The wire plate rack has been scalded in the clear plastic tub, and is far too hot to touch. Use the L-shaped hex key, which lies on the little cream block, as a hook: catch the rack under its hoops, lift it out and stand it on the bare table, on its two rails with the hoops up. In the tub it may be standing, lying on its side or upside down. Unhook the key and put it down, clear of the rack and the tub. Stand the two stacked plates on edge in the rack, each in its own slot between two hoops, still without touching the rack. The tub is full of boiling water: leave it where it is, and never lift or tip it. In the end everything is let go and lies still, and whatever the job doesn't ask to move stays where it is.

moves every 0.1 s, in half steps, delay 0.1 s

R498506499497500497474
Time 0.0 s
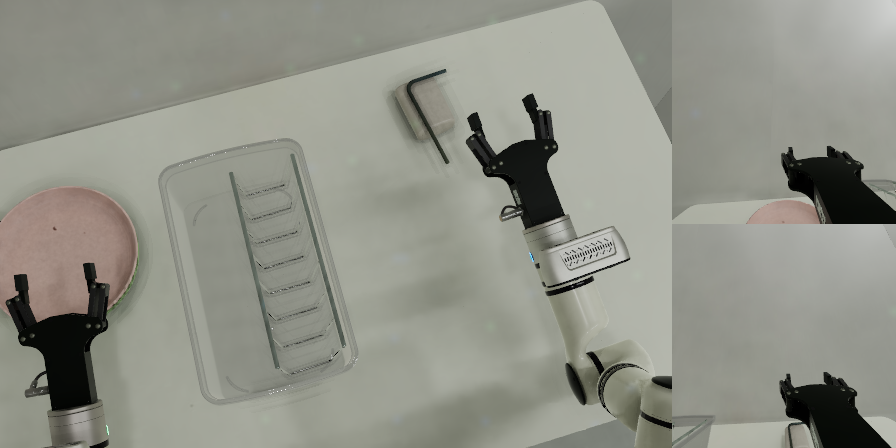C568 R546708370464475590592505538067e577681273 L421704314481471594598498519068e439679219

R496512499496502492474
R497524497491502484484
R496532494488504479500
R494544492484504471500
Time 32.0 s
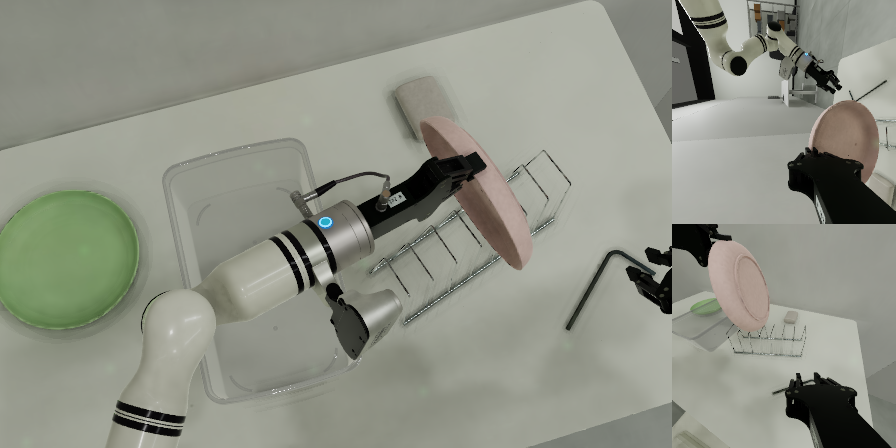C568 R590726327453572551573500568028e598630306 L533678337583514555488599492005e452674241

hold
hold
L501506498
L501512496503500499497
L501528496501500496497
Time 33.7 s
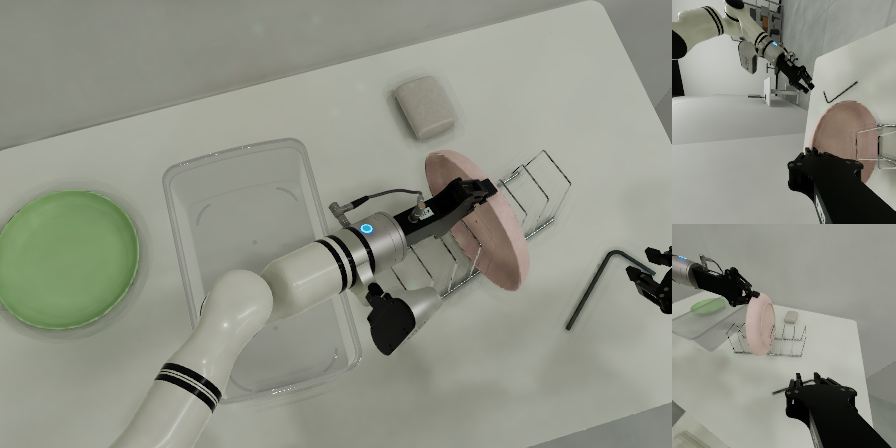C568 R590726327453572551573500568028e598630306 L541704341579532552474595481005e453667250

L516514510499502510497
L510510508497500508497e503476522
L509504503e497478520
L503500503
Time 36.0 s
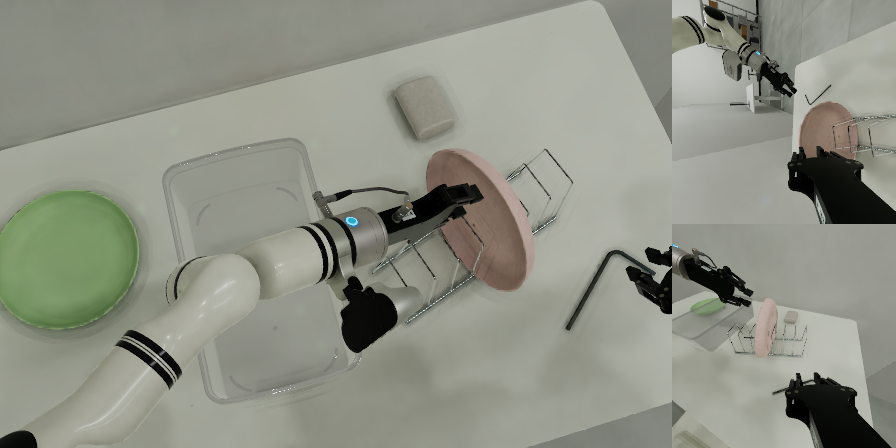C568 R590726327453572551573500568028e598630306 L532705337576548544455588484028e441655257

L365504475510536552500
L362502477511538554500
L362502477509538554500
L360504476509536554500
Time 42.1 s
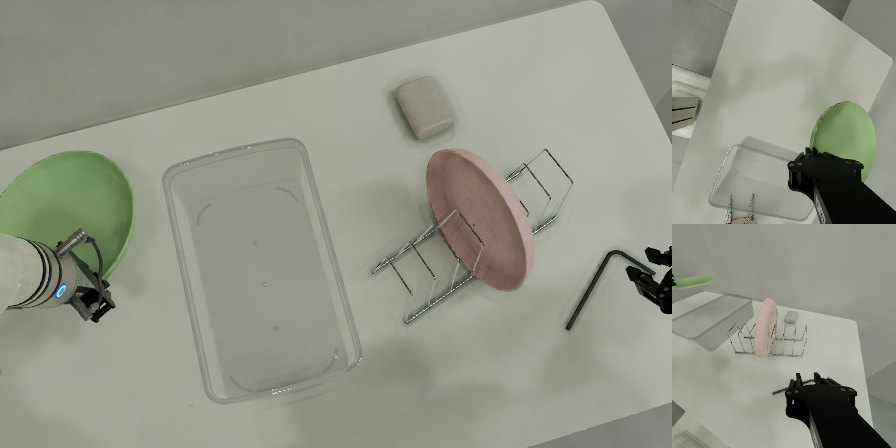C568 R590726327453572551573500568028e598630306 L435708312505597523431487571004e410622246

L620434519491474453497
L618436521489474452497
L615436522489474452497
L609442520491474453497
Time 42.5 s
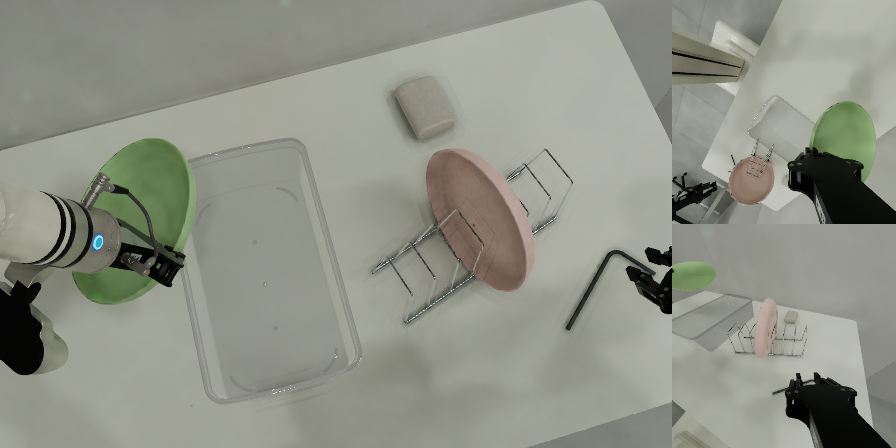C568 R590726327453572551573500568028e598630306 L459694316533592520419518555004e414622250

L606446519491474453497e511534510
L599452519489472450497e508546503
L594458517488472447497
L585464516490472448497
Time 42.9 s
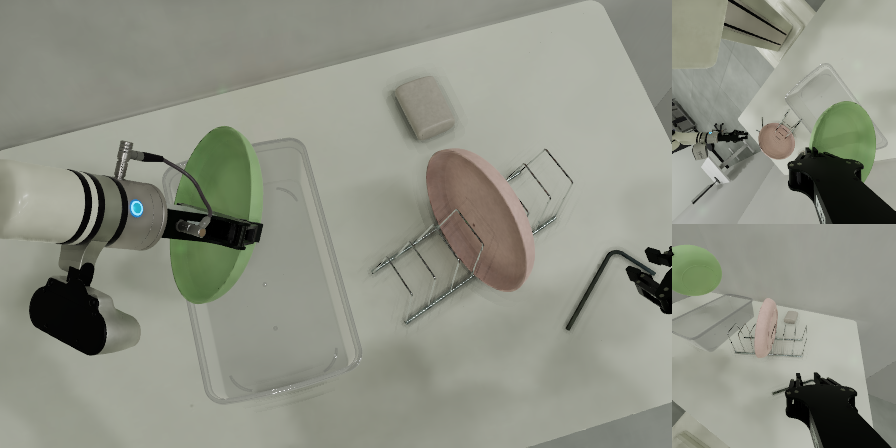C568 R590726327453572551573500568028e598630306 L480684320559578522421549536004e416628252

L584466514490470448497
L580472512488470447497
L578474512490472448497
L572482512489470450497
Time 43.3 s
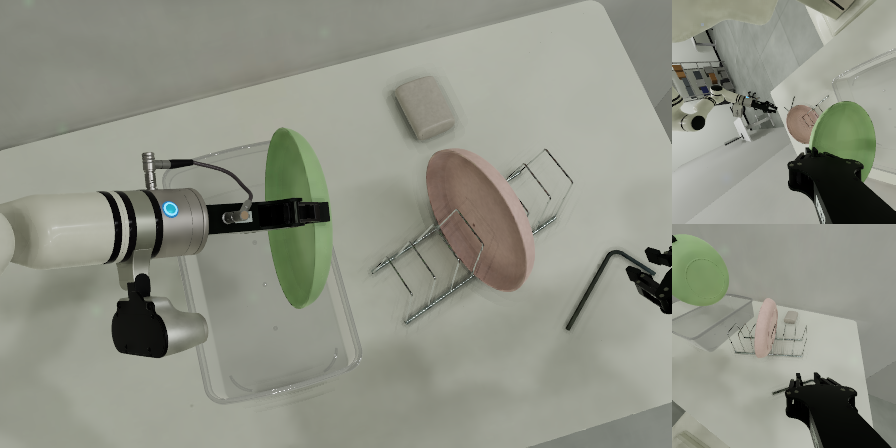C568 R590726327453572551573500568028e598630306 L497677323578554532439578516004e416641247

L569488508489472450497
L563502507491474453497e539602452
L559512505489474456497e553602448
L549512504491478463497
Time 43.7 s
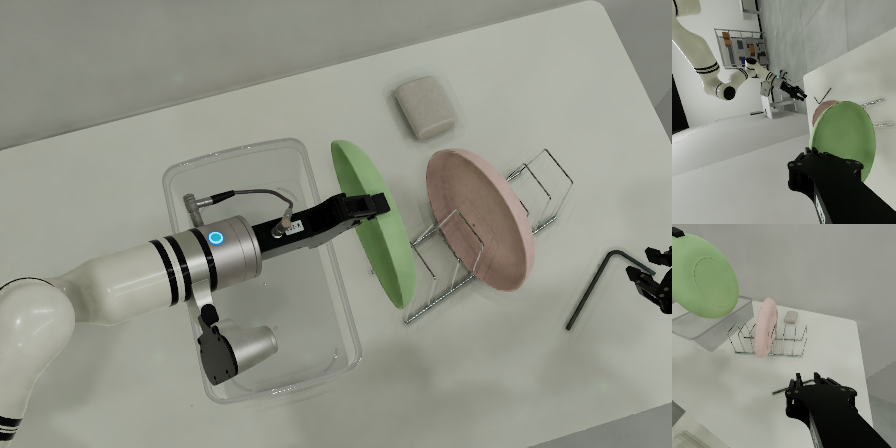C568 R590726327453572551573500568028e598630306 L511676325584530545467594500004e421658239

L539514503494482468497
L525512502495486477497
L516508501494490485497
L506502502498496493497
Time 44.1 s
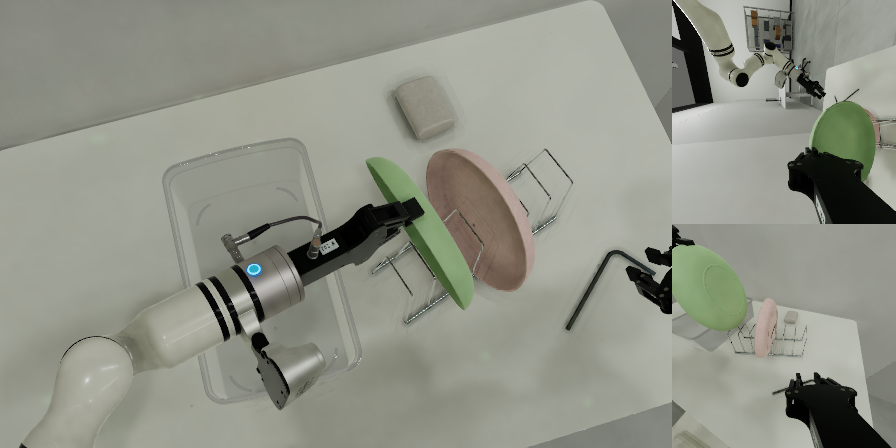C568 R590726327453572551573500568028e598630306 L518679325583516553486599493004e430670232

hold
L497500503
L497498503
L497498503
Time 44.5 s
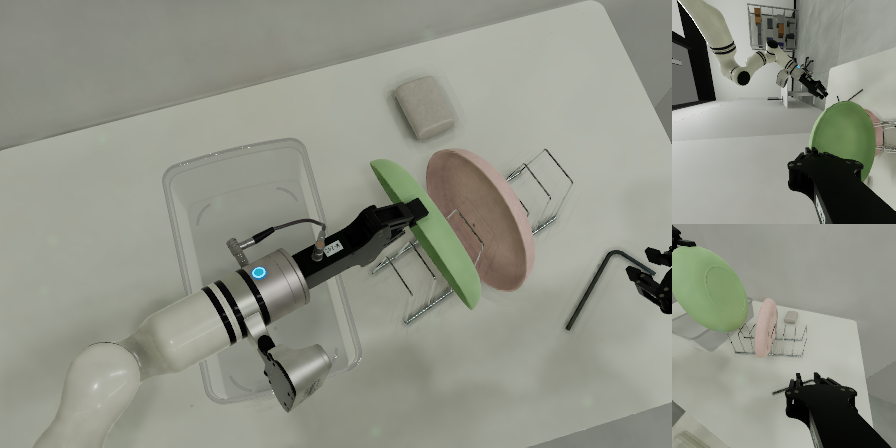C568 R590726327453572551573500568028e598630306 L519679325583515554488599492004e431672231

hold
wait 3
L502506501
L502512501
L504528501502500501497
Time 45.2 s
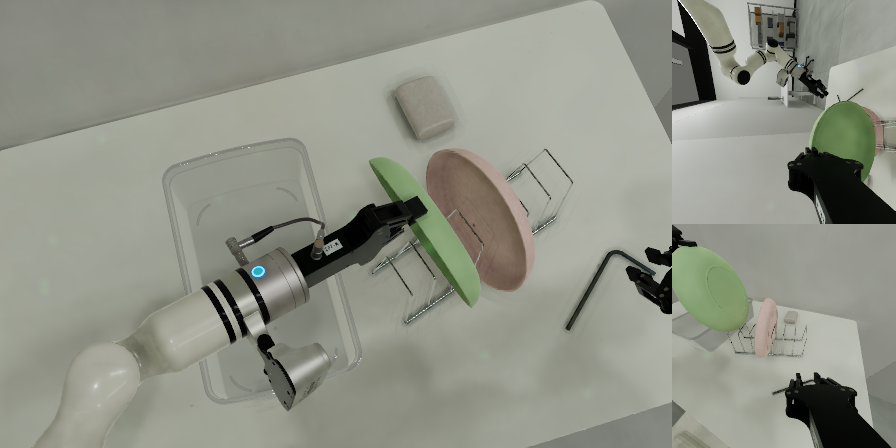C568 R590726327453572551573500568028e598630306 L519680325583514554488599492004e432672231

L505538504
L508548503497502501497
L508550503497502503497e513504506
L511550504494500504497
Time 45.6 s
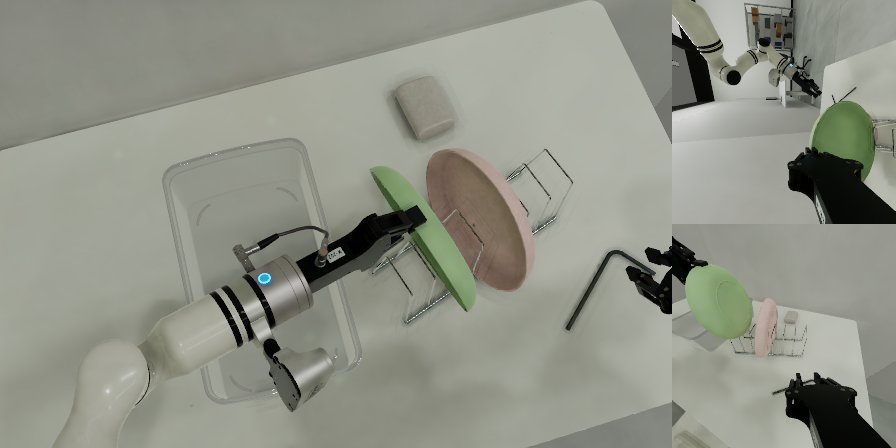C568 R590726327453572551573500568028e598630306 L519687326583515554487599493004e435674230

L515548505494500506497
L520544509492500512497
L523542512490500516497
L527538515492502516497
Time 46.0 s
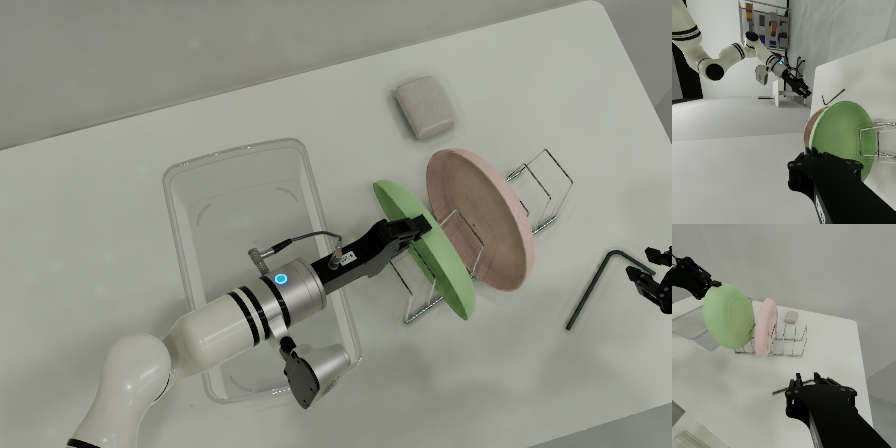C568 R590726327453572551573500568028e598630306 L523698328581523553481597487004e437673234

L524538517492502516497
L523530514492502516497e493466546
L521526511493502515497e492464544
L513520511496500513497
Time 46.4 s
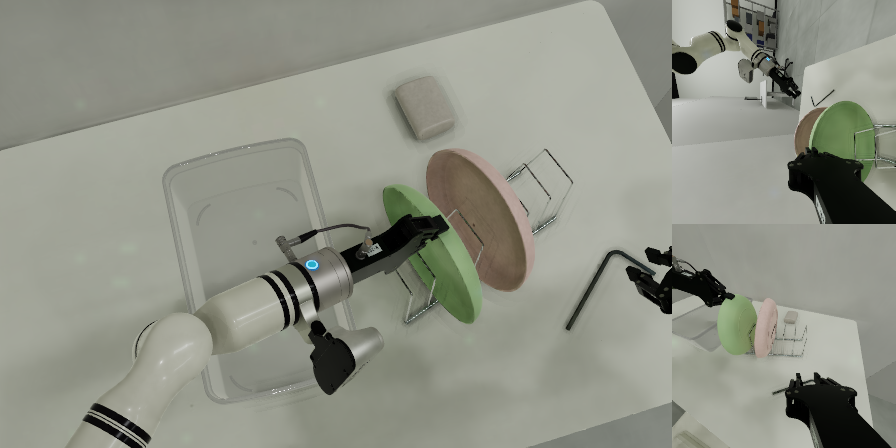C568 R590726327453572551573500568028e598630306 L528705331579535551471594481004e437668242

L511516510496500511497
L508510507499502508497
L504508506
L503504503
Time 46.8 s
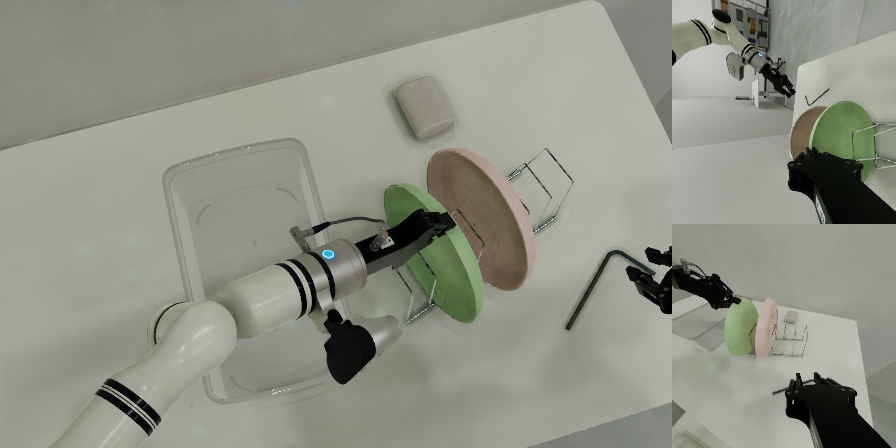C568 R590726327453572551573500568028e598630306 L530708332577541550465591478004e437664247

Le497490508
Le496490507
hold
hold
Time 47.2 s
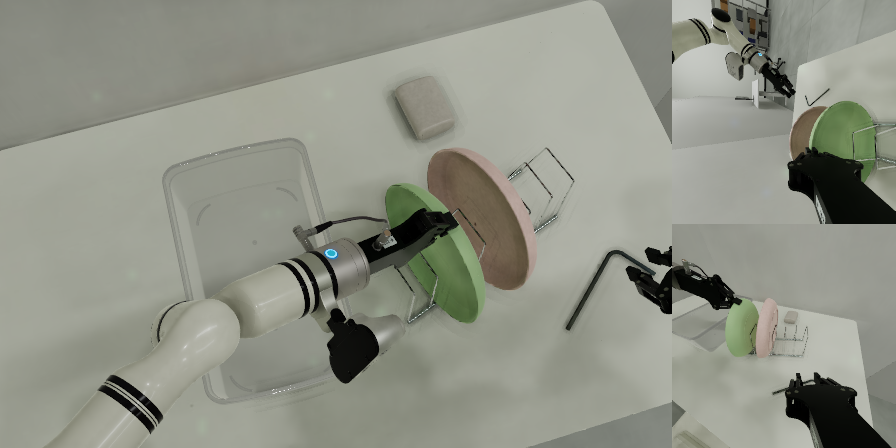C568 R590726327453572551573500568028e598630306 L530708332577541549465591478004e437663248

hold
L498502499499500502525
L498502499499500502525
L500500500499500502519
L500500500500500500505
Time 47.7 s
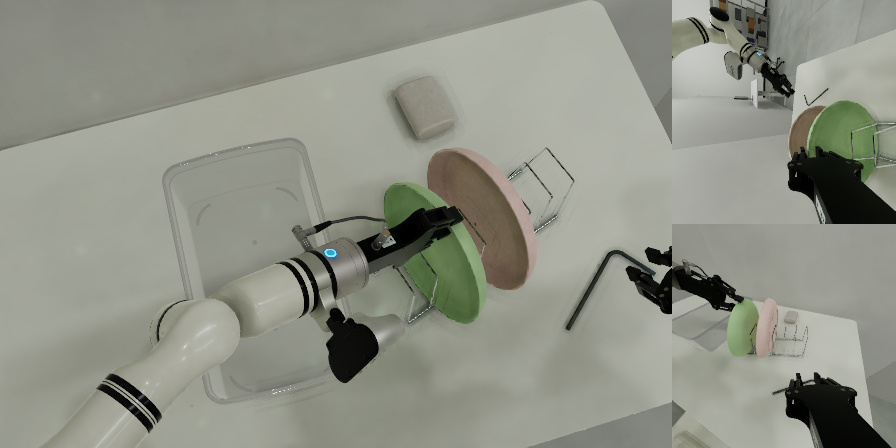C568 R590726327453572551573500568028e598630306 L530709333576542549464591478025e437663249

hold
hold
hold
hold
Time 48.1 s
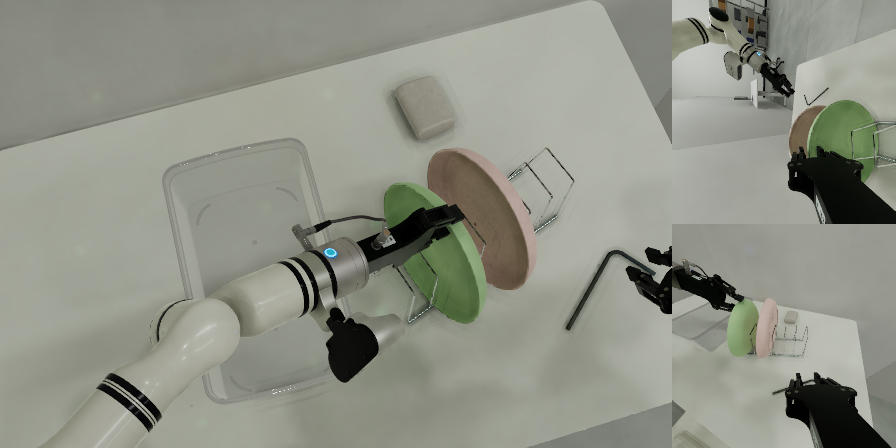C568 R590726327453572551573500568028e598630306 L530708333576542549464591478028e437663249

hold
L493496496
L487492489
L468480481
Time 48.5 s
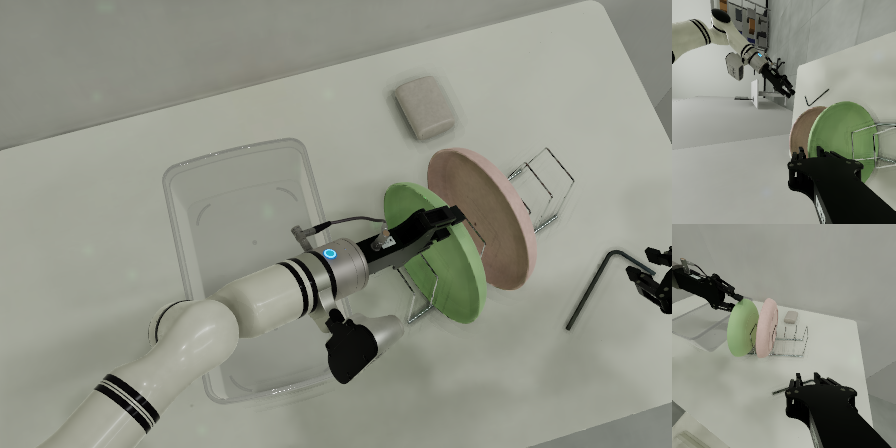C568 R590726327453572551573500568028e598630306 L529708332576542549465591478028e435662248

L454470474
L437458468
L426450462
L430450464
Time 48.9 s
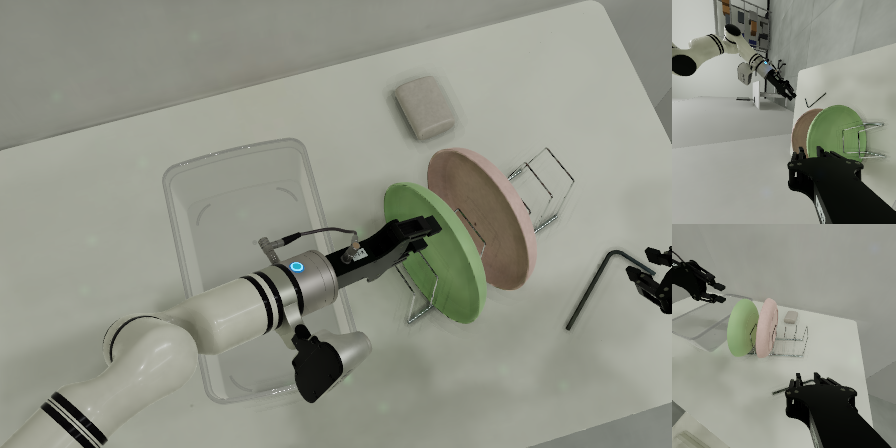C568 R590726327453572551573500568028e598630306 L521700325577541549465591478028e424658244

L439454469
L456464479
L468476487e480492477
L485490493e492502485
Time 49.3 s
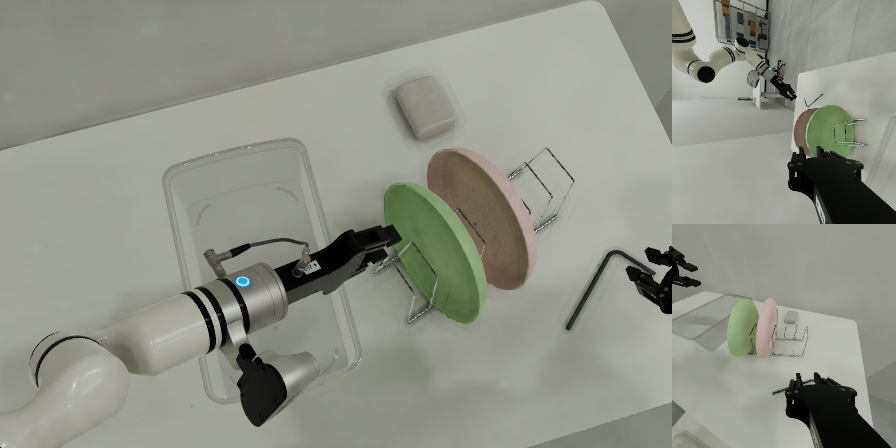C568 R590726327453572551573500568028e598630306 L510691320576542549465591478028e414651238

L494498498
hold
hold
hold
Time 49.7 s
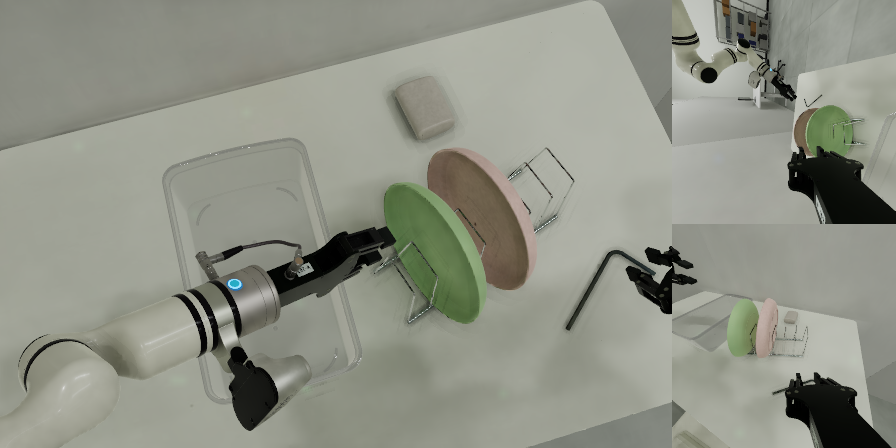C568 R590726327453572551573500568028e598630306 L509691319576542549464591478028e413652236

hold
hold
hold
hold
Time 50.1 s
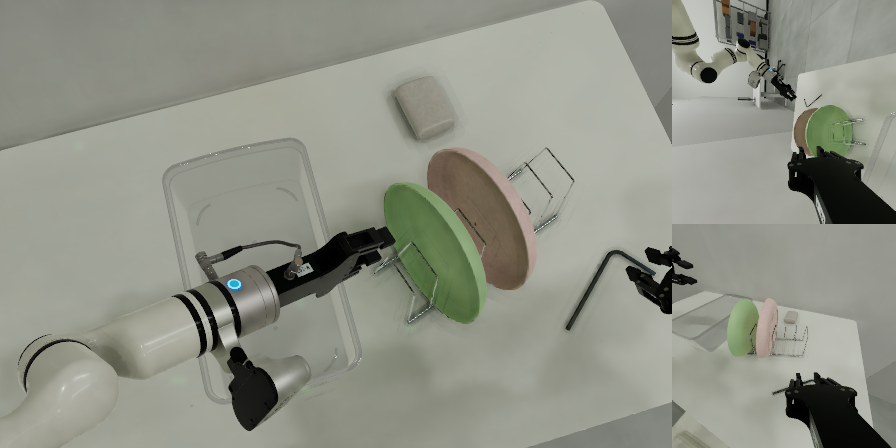C568 R590726327453572551573500568028e598630306 L509691319576542549464591478028e413652236

hold
hold
hold
hold
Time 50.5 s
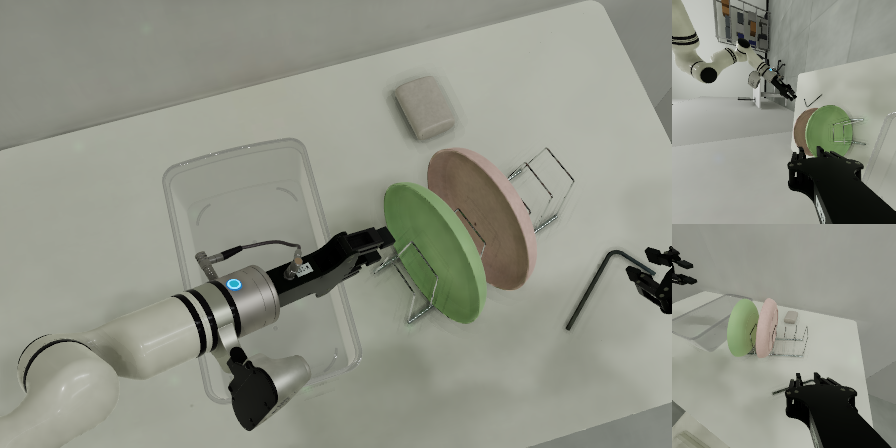C568 R590726327453572551573500568028e598630306 L509691319576542549464591478028e413652236

hold
hold
hold
hold
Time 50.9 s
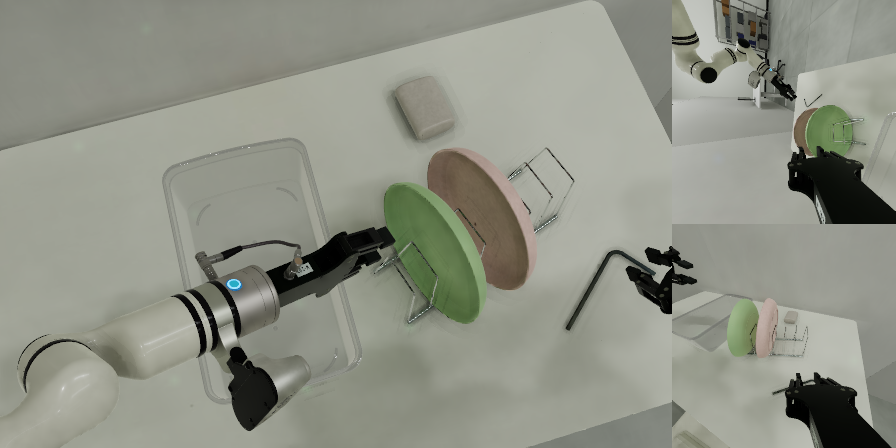C568 R590726327453572551573500568028e598630306 L509691319576542549464591478028e413652236

done
